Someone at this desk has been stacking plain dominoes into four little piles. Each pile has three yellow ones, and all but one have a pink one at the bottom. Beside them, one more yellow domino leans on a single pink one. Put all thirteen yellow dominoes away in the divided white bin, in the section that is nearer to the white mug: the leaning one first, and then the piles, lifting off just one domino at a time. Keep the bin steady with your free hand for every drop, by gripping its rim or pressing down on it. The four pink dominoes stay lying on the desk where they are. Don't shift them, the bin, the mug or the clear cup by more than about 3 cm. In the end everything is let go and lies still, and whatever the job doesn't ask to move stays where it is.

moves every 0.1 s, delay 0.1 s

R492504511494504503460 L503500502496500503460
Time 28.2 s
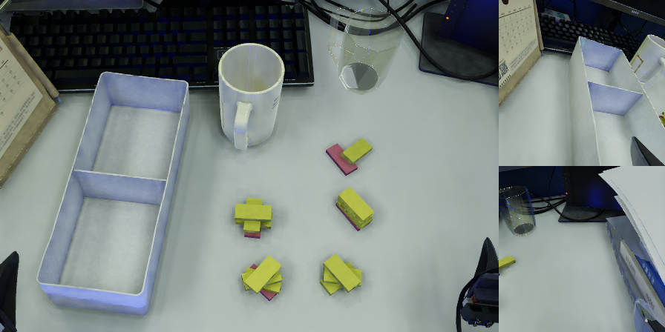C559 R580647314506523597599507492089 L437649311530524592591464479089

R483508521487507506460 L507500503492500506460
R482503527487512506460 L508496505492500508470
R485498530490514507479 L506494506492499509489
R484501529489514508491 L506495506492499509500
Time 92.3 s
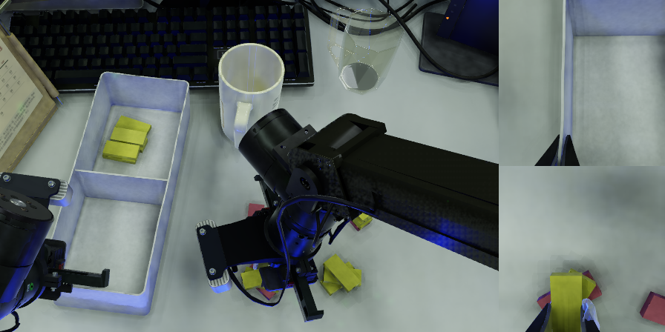C559 R511672314477597491472502596019 L451665317506582556599501488002

R491475511506507509491
R480465524508509512490
R470465534507509513490
R469473535505509511490
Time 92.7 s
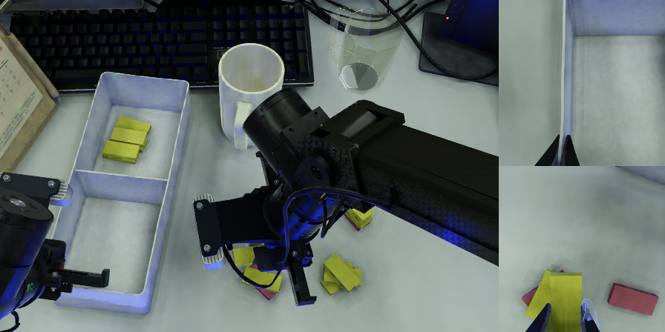C559 R507663320468595501480492598019 L451665317506582556599501488002

R472482531503508509490
R475486527503507507490
R475486529503506507490
R474486530503506507490
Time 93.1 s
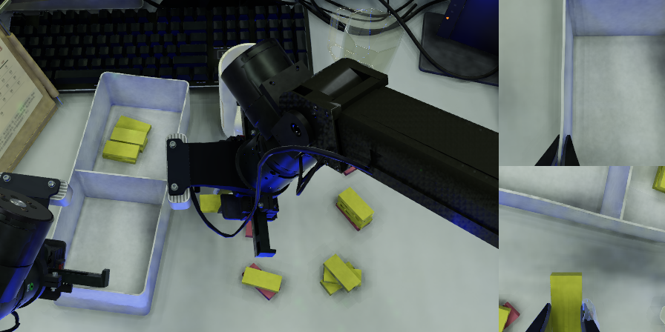C559 R497657332460591509490486598019 L451665317506582556599501488002

R474488529502506507490
R474489529501507507490
R473489530501507507490
R474490529501506506490
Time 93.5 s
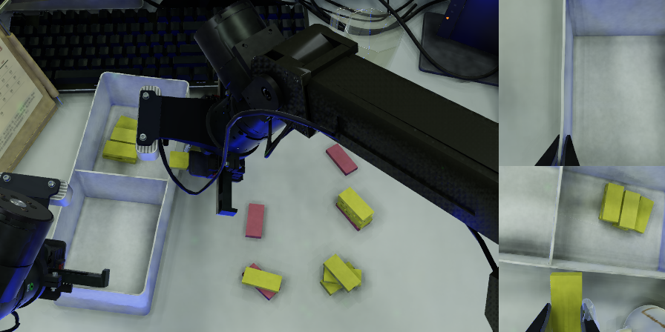C559 R488653344455588516499482598019 L451665317506582556599501488002

R474493528500506505490
R475496528500506505490
R475498528500506504490
R476505527499507504490
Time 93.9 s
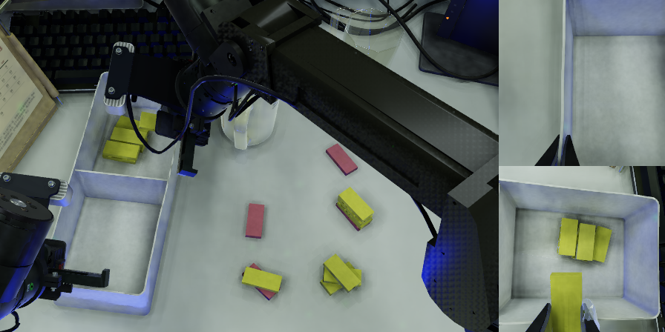C559 R479652356451585520507481598019 L451665317506582556599501488002

R477512526499507503490
R480515523499506503490
R487509515499504502490
R492509508500504502490
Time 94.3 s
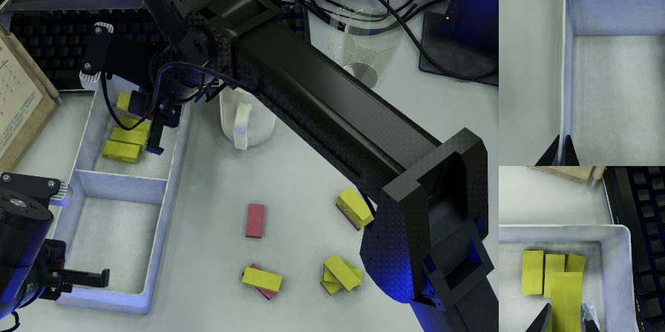C559 R471658365450584522514482597019 L451665317506582556599501488002

R494510506500504502490
R494512506501504502490
R494509506501503502490
R494507505501502502490
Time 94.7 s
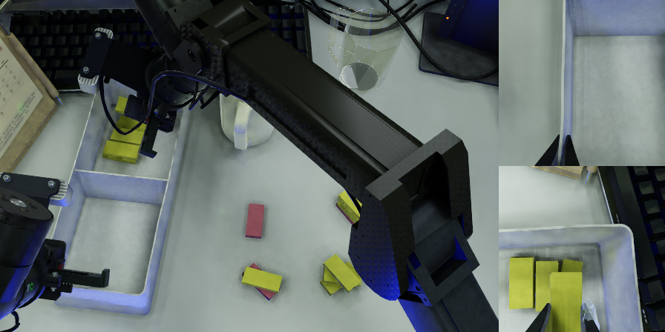C559 R470663367451584523518484597019 L451665317506582556599501488002

R494505504501502502490
R495504504502502502490
R495504504502502502490
R495504504501502502490
